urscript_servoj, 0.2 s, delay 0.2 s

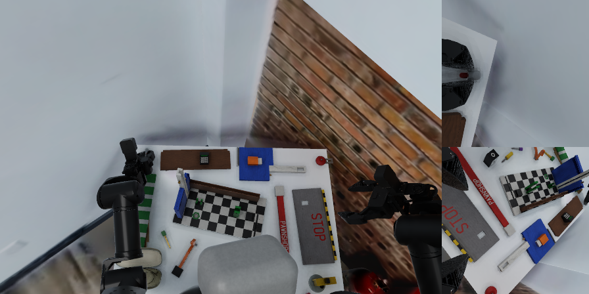R joints 13 -55 -27 -126 -6 56 87, 352 -353 229, 21 55 -81, 85 -52 -13, 92. L joints -18 11 9 -87 21 56 6, 598 333 13, 71 3 -70, 17 -98 14, 15. Camera 75 47 1248, 41 -1 -91, 1 -100 2
servoj([0.2349, -0.9614, -0.4797, -2.2072, -0.1109, 0.9787, 1.5267]) # right
rq_move(0) # right
servoj([-0.3098, 0.1928, 0.1564, -1.5148, 0.3678, 0.9821, 0.0982]) # left
rq_move(214) # left

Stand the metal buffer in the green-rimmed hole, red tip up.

servoj([-0.2889, 0.2077, 0.1483, -1.5861, 0.3667, 1.0296, 0.0982]) # left
rq_move(255) # left
